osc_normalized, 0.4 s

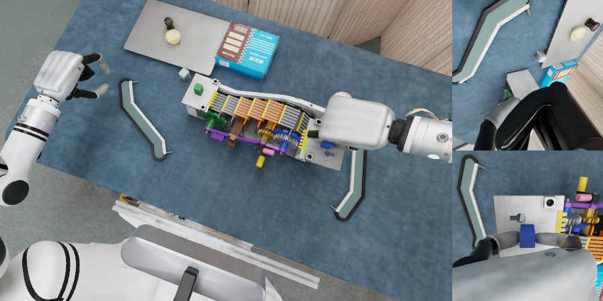R 352 -157 237, 0 -1 -100, -1 100 -1, 17, tips 3 100 118, -8 118 144, -14 81 85, -30 80 74, -46 82 66. L 346 370 186, 46 -56 -69, 88 16 45, 25, tips 8 97 121, 27 120 144, 22 86 74, 40 82 70, 57 84 62. Camera 138 -5 751, 24 8 -97, 33 -94 1

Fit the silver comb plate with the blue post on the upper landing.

[0.194, 0.033, 0.053, 0.012, -0.006, -0.110, 1.00, 0.000, 0.000, 0.000, 0.000, 0.000, 0.000, 0.000, 0.000, 0.000, 0.000, 0.000, 0.000, 0.000, 0.000, 0.000, 0.000, 0.000, 0.000, 0.000, 0.000, 0.000, 0.35, 0.000, 0.000, 0.000, 0.000, 0.000, 0.000, 0.000, 0.000, 0.000, 0.000, 0.000, 0.000, 0.000, 0.000, 0.000]
